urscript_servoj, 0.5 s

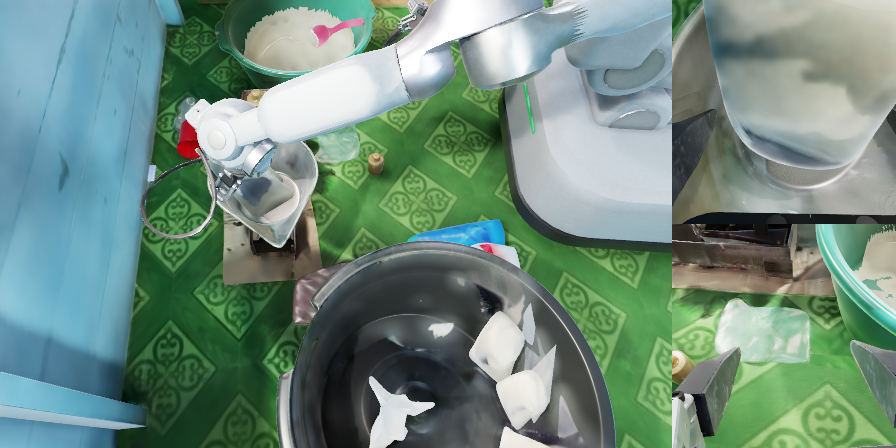R joints -41 25 -52 119 61 2 42, 381 -165 227, 73 24 -64, 31 -95 0, 72. L joints -21 -64 103 -26 -86 31 55, 688 278 273, 16 -36 -92, -60 -77 20, 100. Camera 483 774 1015, 2 -47 -88, -100 -5 1
servoj([-0.7115, 0.4449, -0.9153, 2.0702, 1.0686, 0.0267, 0.7286]) # right
rq_move(75) # right
servoj([-0.3584, -1.1208, 1.7912, -0.4531, -1.4991, 0.5445, 0.9526]) # left
rq_move(4) # left

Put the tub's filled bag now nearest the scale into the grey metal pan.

rq_move(73) # right
servoj([-0.6187, -0.8955, 1.8313, -0.8093, -1.4472, 0.6067, 0.9057]) # left
rq_move(0) # left
